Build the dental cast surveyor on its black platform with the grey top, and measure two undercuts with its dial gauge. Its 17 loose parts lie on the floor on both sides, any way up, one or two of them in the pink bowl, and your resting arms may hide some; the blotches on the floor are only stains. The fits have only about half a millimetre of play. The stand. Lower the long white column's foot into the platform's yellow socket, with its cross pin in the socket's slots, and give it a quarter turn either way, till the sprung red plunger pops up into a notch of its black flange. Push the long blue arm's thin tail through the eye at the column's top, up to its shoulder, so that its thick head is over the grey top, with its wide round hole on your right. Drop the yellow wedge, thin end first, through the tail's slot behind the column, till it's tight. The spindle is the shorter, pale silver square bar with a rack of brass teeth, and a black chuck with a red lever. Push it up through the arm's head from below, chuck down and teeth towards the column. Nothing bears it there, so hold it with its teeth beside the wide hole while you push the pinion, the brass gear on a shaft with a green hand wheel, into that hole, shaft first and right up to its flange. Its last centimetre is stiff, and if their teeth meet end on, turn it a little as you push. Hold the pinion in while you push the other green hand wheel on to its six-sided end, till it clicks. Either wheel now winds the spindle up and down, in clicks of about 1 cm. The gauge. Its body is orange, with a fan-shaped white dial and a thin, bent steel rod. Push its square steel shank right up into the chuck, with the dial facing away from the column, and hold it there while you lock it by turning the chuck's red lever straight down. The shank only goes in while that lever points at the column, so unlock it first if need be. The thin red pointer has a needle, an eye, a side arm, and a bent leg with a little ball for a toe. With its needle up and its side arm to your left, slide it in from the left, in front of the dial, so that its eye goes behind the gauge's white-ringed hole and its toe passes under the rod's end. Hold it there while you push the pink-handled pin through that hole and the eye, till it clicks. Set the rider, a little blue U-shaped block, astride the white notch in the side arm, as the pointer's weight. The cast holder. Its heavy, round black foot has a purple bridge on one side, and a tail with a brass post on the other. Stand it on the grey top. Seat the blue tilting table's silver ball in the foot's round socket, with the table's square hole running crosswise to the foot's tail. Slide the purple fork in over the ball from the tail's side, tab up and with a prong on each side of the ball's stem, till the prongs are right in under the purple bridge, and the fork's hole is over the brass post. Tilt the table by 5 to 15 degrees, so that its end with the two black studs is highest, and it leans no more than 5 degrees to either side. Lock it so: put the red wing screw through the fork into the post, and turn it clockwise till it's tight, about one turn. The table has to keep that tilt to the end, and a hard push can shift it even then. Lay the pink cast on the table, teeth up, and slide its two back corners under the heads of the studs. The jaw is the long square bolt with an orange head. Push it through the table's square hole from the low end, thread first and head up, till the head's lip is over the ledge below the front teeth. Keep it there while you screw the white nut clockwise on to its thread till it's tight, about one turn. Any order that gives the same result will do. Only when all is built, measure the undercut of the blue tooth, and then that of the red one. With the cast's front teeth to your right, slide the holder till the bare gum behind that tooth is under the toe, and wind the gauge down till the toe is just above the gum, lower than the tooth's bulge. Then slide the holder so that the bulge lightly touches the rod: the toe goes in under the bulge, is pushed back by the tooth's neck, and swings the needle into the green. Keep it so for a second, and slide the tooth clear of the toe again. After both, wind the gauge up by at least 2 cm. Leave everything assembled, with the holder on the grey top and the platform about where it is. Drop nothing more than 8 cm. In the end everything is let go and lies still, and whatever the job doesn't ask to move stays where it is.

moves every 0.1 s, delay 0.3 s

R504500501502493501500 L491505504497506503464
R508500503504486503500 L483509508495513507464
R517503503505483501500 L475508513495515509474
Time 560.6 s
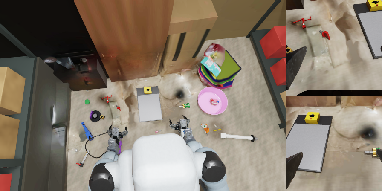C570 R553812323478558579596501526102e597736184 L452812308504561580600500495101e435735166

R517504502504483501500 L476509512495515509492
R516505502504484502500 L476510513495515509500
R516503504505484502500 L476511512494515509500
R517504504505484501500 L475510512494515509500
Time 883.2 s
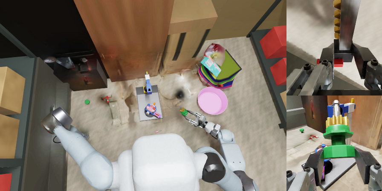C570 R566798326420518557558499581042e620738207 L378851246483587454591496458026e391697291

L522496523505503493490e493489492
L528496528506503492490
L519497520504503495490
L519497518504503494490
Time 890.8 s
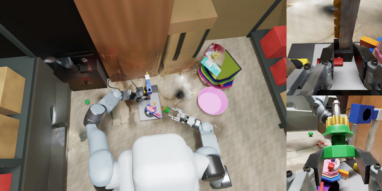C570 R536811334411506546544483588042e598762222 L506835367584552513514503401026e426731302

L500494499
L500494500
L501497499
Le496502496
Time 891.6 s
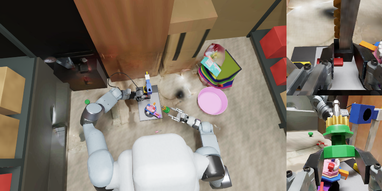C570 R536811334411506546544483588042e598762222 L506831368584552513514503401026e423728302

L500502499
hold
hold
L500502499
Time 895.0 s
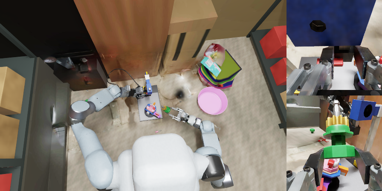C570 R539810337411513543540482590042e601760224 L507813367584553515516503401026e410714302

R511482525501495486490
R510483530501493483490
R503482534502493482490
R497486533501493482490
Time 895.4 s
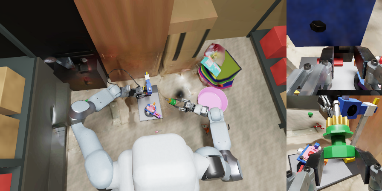C570 R548802348413532537529473592042e612756234 L507813367584553515516503401026e410714302

R488491530501493482490
R484494531501493482490
R476497528501493483490
R473500527501494484490
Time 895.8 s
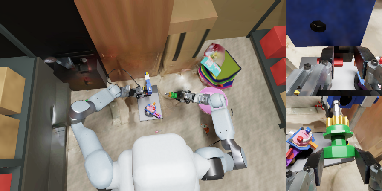C570 R550799360421554529513468594042e618752249 L507813367584552515516503401026e410714302

R477500518500495490490e496493535
R475502515500495491490e494492533
R479507516500497489490
R474504514500496491490
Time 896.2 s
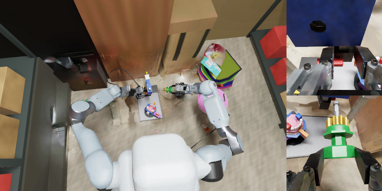C570 R542799371434572524497466594042e616751267 L507813367584552515516503401026e410714302

R480503510500497494490
R485500506500499497490
R487499502e501494510
R487499500500499499490e503493508
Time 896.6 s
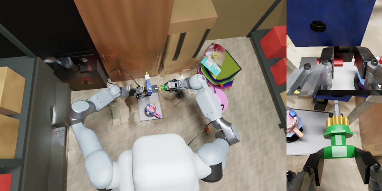C570 R534802376443580520488467594042e612749278 L507813367584552515516503401026e410714302

R492499500
R492498501
R491498501
R490498501
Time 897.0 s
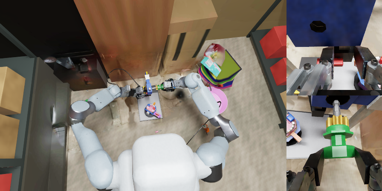C570 R529802377445581519486468594042e610748282 L507813367584552515516503401026e410714302

R491498501
R493498501e502495506
R496498501e504494505
R501498501
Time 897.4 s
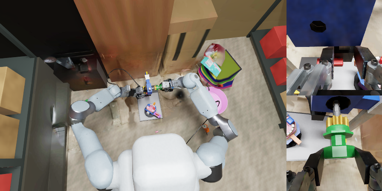C570 R526803377446582519486468594042e610748283 L507813367584552515516503401026e410714302

R501498502
R500498502
R500498502
R500498501
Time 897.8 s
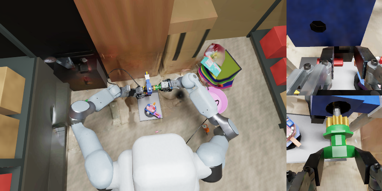C570 R524802377445581519486468594042e610747285 L507813367584552515516503401026e410714302

R500498501
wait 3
R497498501499499499490
R494498500497499499490
R494499501
R494500499
R493501498e501496504
R493501498e502495504
R495501499
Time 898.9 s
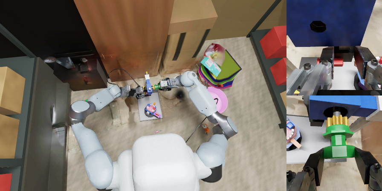C570 R523801377446582517485470594042e609746287 L507813367584552515516503401026e410714302

R495500500
R495500500
R496500499
R496500499
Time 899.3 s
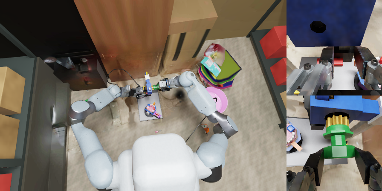C570 R521802376446582517485471594042e609746288 L507813367584552515516503401026e410714302

R496500499
R497500499
R497500499
R497500499
R497501499
R497501499
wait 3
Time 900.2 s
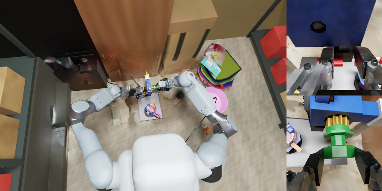C570 R520801376446582517485470594042e608746289 L507813367584552515516503401026e410714302

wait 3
R496500500498500500490
R493499499497500499490
R495499500
R496499500499500499490
R496499500498500499490
R494499500e500493509
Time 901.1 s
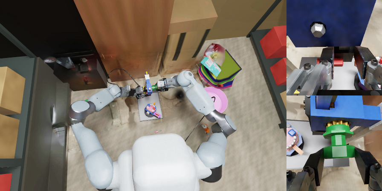C570 R518801376446583515485473595042e607746290 L507813367584552515516503401026e410714302

R495499500e502492507
R496500500
R497499501
hold
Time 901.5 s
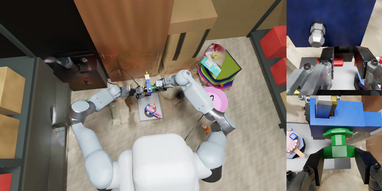C570 R515801375447584513484475596042e606745292 L507813367584552515516503401026e410714302

hold
hold
hold
L500500500500500500514
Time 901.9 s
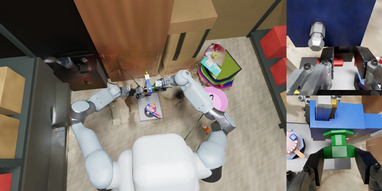C570 R515801375447584513484475596042e606744293 L507813367584552515516503401026e410714302

L500501500500500500509
L500501500500500500507
L497501501
L497501501
L497501501
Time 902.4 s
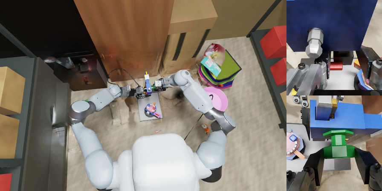C570 R514801375447584513484475595042e606744293 L507813367584552515516503401034e410714302

L497501501
L497501501
L489496499
L480490498
L477491499501501502500
L482495499502502503500
L487497497501502502500
L488498498501502502500
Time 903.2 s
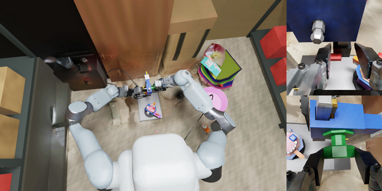C570 R514801375447584513484475595042e606744293 L502811367584553515516503401034e407712300

L489499499
L491499500
L492500499501501502500
L491499499
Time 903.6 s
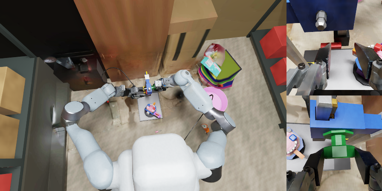C570 R514801375447584513484475595042e606744293 L497809366583555514513505401034e404710299

L492498500
L493500500
L497501499
hold
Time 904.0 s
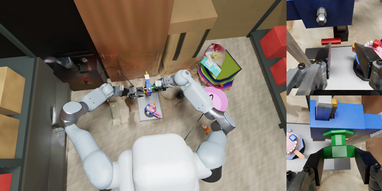C570 R514801376447584513484475595042e606744293 L494809365582556514512506401034e403708298

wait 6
L497503500500501502500e500498501
L491511497501501505500e500498500
L481523494501502509500e499498500
L471534489501503513500e499498499
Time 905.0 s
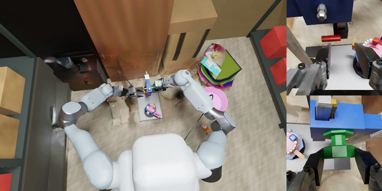C570 R514801376447584513484475595042e606744293 L493809365582556513512506401034e402708298

L459543488502503517500e498498499
L449547486503504520500e498497499
L439550485503506523500e498497499
L430549485504507525500e498497499
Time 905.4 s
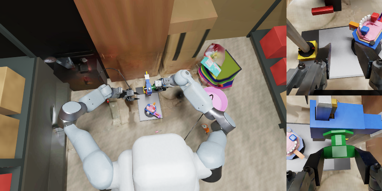C570 R514801376447584513484475595042e606744293 L484820362573568512506510401034e402707298

L421546488506508526500e497497499
L414541489507511527500e497496498
L411534491508512528500e497496499
L410525496509513527500e497495498
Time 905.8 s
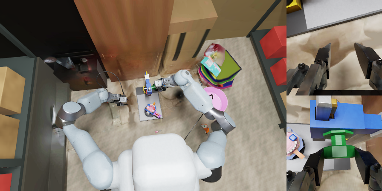C570 R514801376447584513484475595042e606744293 L457840356546588511492516402034e401706298

L413517498508516526500e497496498
L417510501509517525500e497497498
L424503505509518523500e497496498
L432498505508519521500e497496499
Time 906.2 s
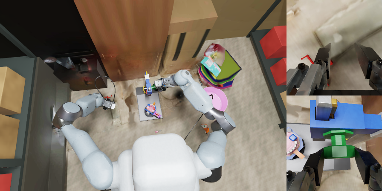C570 R514801376447584513484475595042e606744293 L421853353511598517465520408034e399704297

L443495507507520518500e498496499
L451492507506520516500e498496499
L459491507505518514500e498497499
L468492506504517512500e498497499
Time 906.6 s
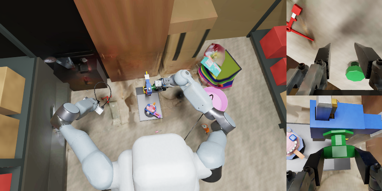C570 R514801376447584513484475595042e606744293 L391854356486594530435514425034e398703296

L477493505504515509500e498498499
L484494503503512507500e498498499
L489496502501509505500e499498499
L495498501501505502500e500499500
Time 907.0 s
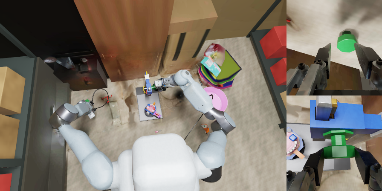C570 R514801376447584513484475595042e606744293 L375851358478588542416504447034e397701296

L498498501e500499500
hold
hold
hold
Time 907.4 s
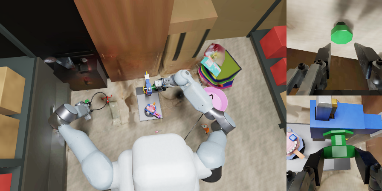C570 R514801376447584513484475595042e606744293 L371849359478586546410500456034e397701295

hold
L498510506500498500527
L495519510500496500527
L497516508500497500518
L496513506500498500505
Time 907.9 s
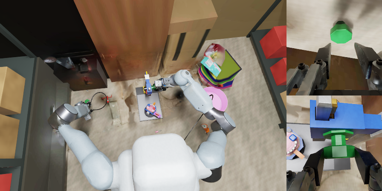C570 R514801376447584513484475595042e606744293 L371850359477586546410500456038e397702296

L495513507
L497513506
L497508503
L498507503
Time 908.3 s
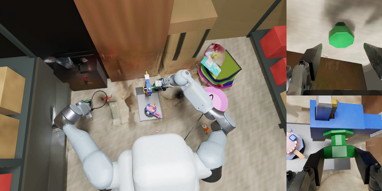C570 R514801376447584513484475595042e606744293 L369855363476586545412500452061e401709296

L499508503
L500508503
L499508502
L499508503
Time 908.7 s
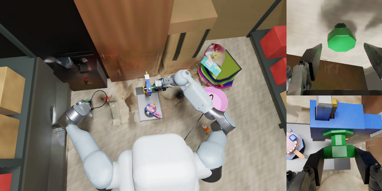C570 R514801376447584513484475595042e606744293 L368859365476586545412500452061e403713296

L499507503
L499504501
L500502500
L501502499
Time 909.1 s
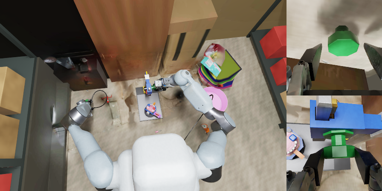C570 R514801376447584513484475595042e606744293 L368861366476586545412500452061e405717296

L501502499
L502502499
L502501499
hold
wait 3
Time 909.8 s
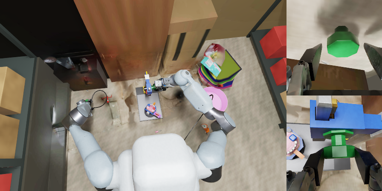C570 R514801376447584513484475595042e606744293 L367862366476586545412500452061e405718296

L500500501500500500466
L500500501500500500466
L500500500500500500476
L500501500500500500487
L500501500500500500487
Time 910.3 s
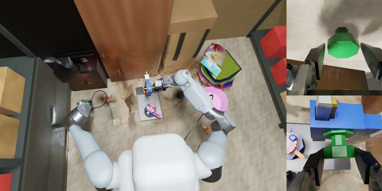C570 R514801376447584513484475595042e606744293 L368862366476586545412500452047e405718296

L500500500500500500487
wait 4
L500486500
L500471500
L508458502502500497490
L520455502502501494490
L517473499501501495490
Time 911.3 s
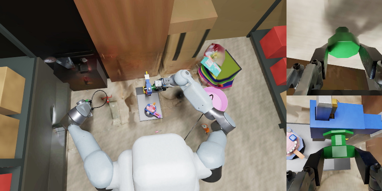C570 R514801376447584513484475595042e606744293 L368859366476586545412500452042e403714296

L507491500
L501501497
L499501499
hold
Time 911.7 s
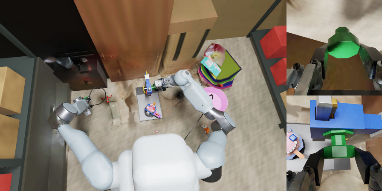C570 R514801376447584513484475595042e606744293 L372845367481586548412506453042e397700296

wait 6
L505501500500501499490e500500500
L520504502501502495490e501502500
L543508505502504489490e502505501
L566510506503506482490e503508501
L583508507504507478490e504510501
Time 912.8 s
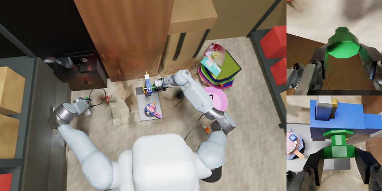C570 R514801376447584513484475595042e606744293 L374846367483586548412508454042e397700296

L594502507505507475490e504512501
L605493506506507471490e505513500
L608483505507507469490e505514500
L607472502508506468490e505515500
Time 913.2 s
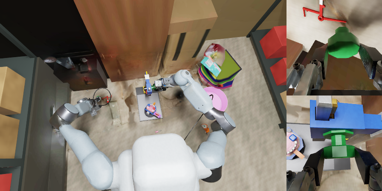C570 R514801376447584513484475595042e606744293 L401849370510584553413534463042e398703296

L602461500509505467490e505515499
L594451498509505467490e505515499
L581445498508504468490e505514499
L567442498508502470490e505513499
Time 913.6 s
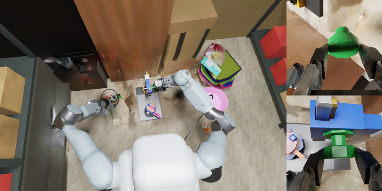C570 R514801376447584513484475595042e606744293 L444840373550563559435573478042e400709296

L553444497508501473490e505513498
L540449495506501476490e504512498
L528457497505500480490e504509499
L518466499504499485490e503507499
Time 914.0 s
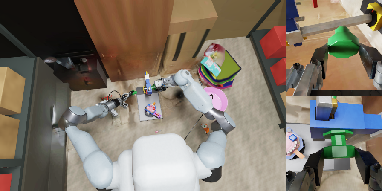C570 R514801376447584513484475595042e606744293 L476818372574526562473596492042e402714296

L511481498502500491490e502504499
L504492499501500496490e501502500
L501498500
hold
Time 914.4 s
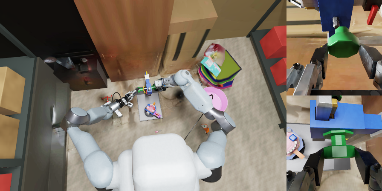C570 R514801376447584513484475595042e606744293 L486802371578502563498600499042e403717295

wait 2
L502500502
L505501503500498499490
L506501503
L506500501
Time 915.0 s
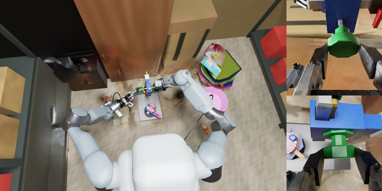C570 R514801376447584513484475595042e606744293 L487801371578500563500600500042e404718295

L505499501
L506499501
L505499501
L503500501
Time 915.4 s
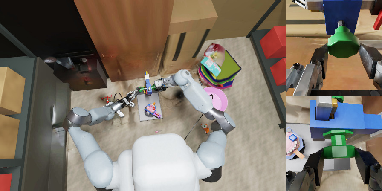C570 R514801376447584513484475595042e606744293 L489802372577499564501600500042e405719295

L502500501
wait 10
L501500500495501499490
L502500500490501499490
L502500500488500499490
L502500500488500499490
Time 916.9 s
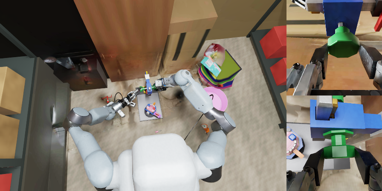C570 R515801376447584514485475596042e606744293 L490801372576500564501600499042e405719296

R499500498 L502500499489501499490
R499500498 L501500500489501498490
L497500500493500499490
L498499501
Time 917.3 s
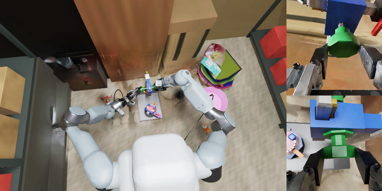C570 R515801376447584514484475596042e606744293 L491801372577509563504598482042e402714296

L498499501
L497500501
L497500501
L498500501
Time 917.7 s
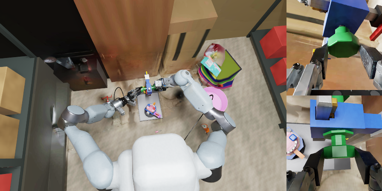C570 R514801375447584513484475596042e606744293 L492801372578513562505596474042e402712296

L498500501
L497500501
L497500501
L498500501
L498500501
L497500501
L497500501
L498500501
L498500501
L500500501
L503500501
L505500501
L505500501
L505500501
L503500501
hold
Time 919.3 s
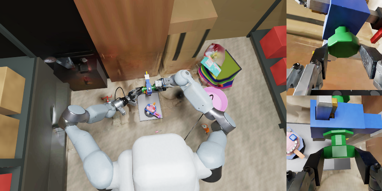C570 R515801375447584513484475595042e606744293 L493801372578513562504596474042e402712297

R498501499
R498501499
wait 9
R499501499499500500514 L502500499500500500514
R499501499499500500513 L502500499500500500513
R501501501500500499511 L501500499500500500510
